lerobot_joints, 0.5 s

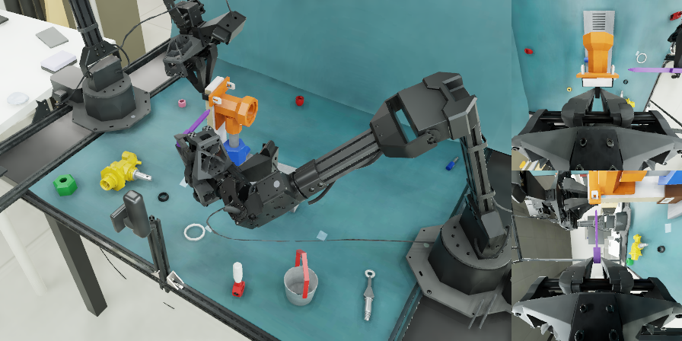R joints 39 25 13 70 -69 45, -178 49 216, 39 92 3, 0 3 -100, 15. L joints -5 -11 14 4 76 -14, -18 129 227, 4 -19 -98, -99 -14 -1, 9. Camera -682 -439 796, 61 40 -69, 55 -84 0
{"right_j1.pos": 38.7, "right_j2.pos": 24.7, "right_j3.pos": 13.1, "right_j4.pos": 69.6, "right_j5.pos": -69.0, "right_j6.pos": 45.1, "right_grip.pos": 22, "left_j1.pos": -4.9, "left_j2.pos": -10.8, "left_j3.pos": 14.2, "left_j4.pos": 3.9, "left_j5.pos": 75.7, "left_j6.pos": -13.6, "left_grip.pos": 13}

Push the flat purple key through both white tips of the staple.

{"right_j1.pos": 37.5, "right_j2.pos": 24.3, "right_j3.pos": 14.0, "right_j4.pos": 68.5, "right_j5.pos": -68.5, "right_j6.pos": 45.8, "right_grip.pos": 0, "left_j1.pos": -5.0, "left_j2.pos": -11.0, "left_j3.pos": 14.2, "left_j4.pos": 4.1, "left_j5.pos": 74.9, "left_j6.pos": -14.0, "left_grip.pos": 0}
